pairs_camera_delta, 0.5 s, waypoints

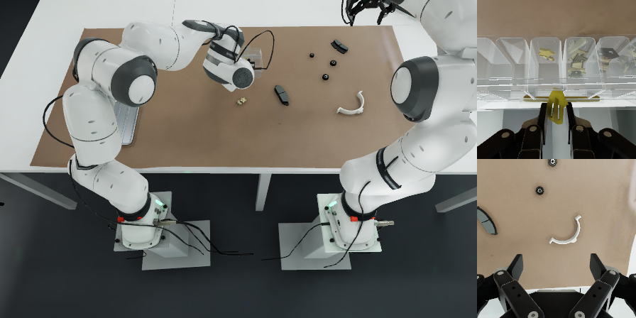R 430 -459 934, 8 49 87, 100 0 -9, 87. L -2 -424 1206, -5 -46 88, -100 5 -3, 22. Camera 987, -2 -43 -90

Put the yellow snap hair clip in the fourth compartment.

R: grip=+1 | L: position x=+12 y=-11 z=+9 rotation rx=+1.7 ry=+0.8 rz=-0.5 grip=-22
